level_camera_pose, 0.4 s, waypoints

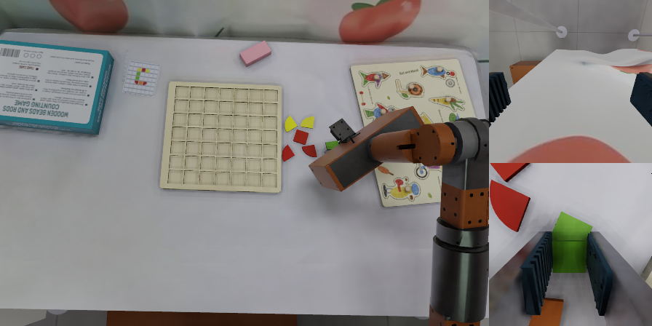R 188 640 181, -8 97 25, 83 -8 56, 23. L -571 306 -68, -2 100 -1, 0 1 100, 88. Camera 656, 2 97 24, 100 -2 0
R547660295492597525583492556023 L357577233498600499500501600088

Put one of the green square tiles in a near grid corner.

R547649295492597525583492556019 L357576233
